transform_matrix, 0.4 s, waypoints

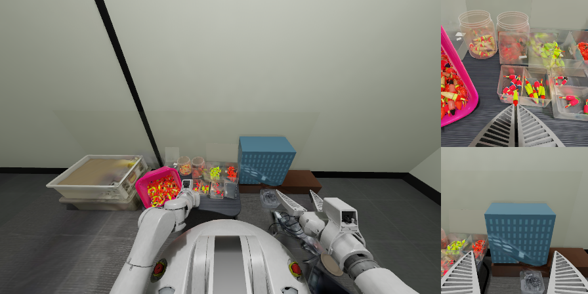R 335 -263 306, 93 0 -36, -1 -100 0, 119. L 480 177 88, 70 1 -72, 2 -100 0, 0. Base. Camera 41 24 745, 81 0 -59, 0 -100 0
right matrix: 0.360 -0.005 0.933 0.335 -0.004 -1.000 -0.004 -0.263 0.933 -0.002 -0.360 0.306; gripper: 0.119
left matrix: 0.717 0.023 0.697 0.480 0.017 -1.000 0.015 0.177 0.697 0.001 -0.717 0.088; gripper: 0.000
base: 0.000 0.000 0.000

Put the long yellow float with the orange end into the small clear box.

right matrix: 0.361 -0.005 0.933 0.335 -0.004 -1.000 -0.004 -0.263 0.933 -0.002 -0.361 0.306
left matrix: 0.731 -0.080 0.678 0.511 -0.053 -0.997 -0.059 0.145 0.680 0.007 -0.733 0.086
